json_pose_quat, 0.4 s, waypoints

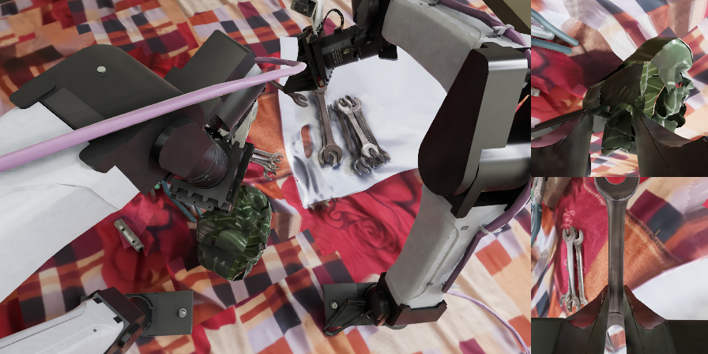R 434 -77 114, 8 85 -52, 79 -37 -49, 12. L 181 59 183, 8 -11 -99, -35 -93 7, 36. Camera 104 -8 584, 27 -3 -96, -4 -100 2
{"right": {"position": [0.434, -0.077, 0.114], "rotation": [0.424, -0.789, -0.367, -0.250], "gripper": 0.012}, "left": {"position": [0.181, 0.059, 0.183], "rotation": [0.046, 0.982, -0.177, 0.047], "gripper": 0.036}}

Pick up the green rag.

{"right": {"position": [0.435, -0.076, 0.114], "gripper": 0.000}, "left": {"position": [0.187, 0.058, 0.197], "rotation": [0.045, 0.982, -0.170, 0.069], "gripper": 0.016}}
